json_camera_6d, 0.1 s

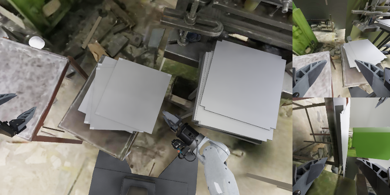R 84 74 808, -72 -59 36, -15 -38 -91, 79. L -395 18 597, 42 -52 74, 85 50 -13, 79. Camera 837, 0 -25 -97
{"right": {"position": [0.084, 0.074, 0.808], "rotation": [-0.677, 0.712, -0.185, -0.149, -0.380, -0.913], "gripper": 0.079}, "left": {"position": [-0.395, 0.018, 0.597], "rotation": [0.309, -0.688, -0.657, 0.855, 0.504, -0.125], "gripper": 0.079}}

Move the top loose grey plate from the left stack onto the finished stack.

{"right": {"position": [0.086, 0.073, 0.808], "rotation": [-0.678, 0.712, -0.183, -0.151, -0.379, -0.913], "gripper": 0.079}, "left": {"position": [-0.395, 0.018, 0.597], "rotation": [0.309, -0.688, -0.657, 0.855, 0.504, -0.125], "gripper": 0.079}}
